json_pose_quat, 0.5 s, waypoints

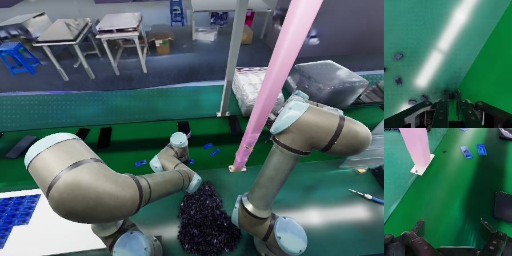R 530 -401 85, -18 52 -84, 94 34 0, 87. L 376 93 17, 0 -1 -100, 86 50 0, 11. Camera -71 65 939, 64 -4 -77, -8 -100 -2
{"right": {"position": [0.530, -0.401, 0.085], "rotation": [0.233, -0.549, -0.785, -0.166], "gripper": 0.087}, "left": {"position": [0.376, 0.093, 0.017], "rotation": [0.002, 0.498, 0.867, -0.002], "gripper": 0.011}}

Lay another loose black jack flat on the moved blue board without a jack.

{"right": {"rotation": [0.233, -0.550, -0.785, -0.166]}, "left": {"position": [0.376, 0.093, 0.039], "gripper": 0.000}}
